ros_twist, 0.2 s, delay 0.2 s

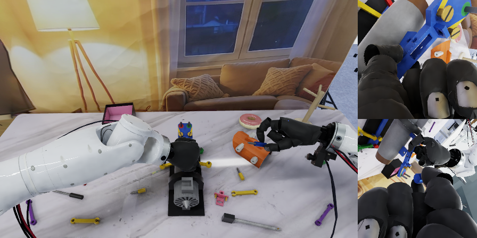R 446 -233 261, -35 84 -42, -94 -34 9, 9, tips -49 -119 188, -38 -135 193, -50 -116 104, -25 -109 113, -14 -106 108. L 477 -27 153, 49 -1 -87, 1 -100 2, 19, tips -17 122 206, -6 138 204, -23 116 122, -2 109 119, 11 106 111. Camera 88 -19 703, 71 2 -70, 1 -100 -2

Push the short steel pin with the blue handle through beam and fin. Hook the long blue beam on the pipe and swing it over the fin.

right_twist: {linear: {x: 0.000, y: 0.000, z: 0.000}, angular: {x: 0.00, y: 0.00, z: 0.00}}
right_gripper: {position: 0.000}
right_thumb: {thumb_x: 0.000, thumb_y: 0.000, thumb_z: 0.000}
right_index: {index_x: 0.000, index_y: 0.000, index_z: 0.000}
right_middle: {middle_x: 0.000, middle_y: 0.000, middle_z: 0.000}
right_ring: {ring_x: 0.000, ring_y: 0.000, ring_z: 0.000}
right_little: {little_x: 0.000, little_y: 0.000, little_z: 0.000}
left_twist: {linear: {x: 0.006, y: 0.000, z: -0.014}, angular: {x: 0.00, y: 0.41, z: 0.00}}
left_gripper: {position: 0.000}
left_thumb: {thumb_x: 0.000, thumb_y: 0.000, thumb_z: 0.000}
left_index: {index_x: 0.000, index_y: 0.000, index_z: 0.000}
left_middle: {middle_x: 0.000, middle_y: 0.000, middle_z: 0.000}
left_ring: {ring_x: 0.000, ring_y: 0.000, ring_z: 0.000}
left_little: {little_x: 0.000, little_y: 0.000, little_z: 0.000}
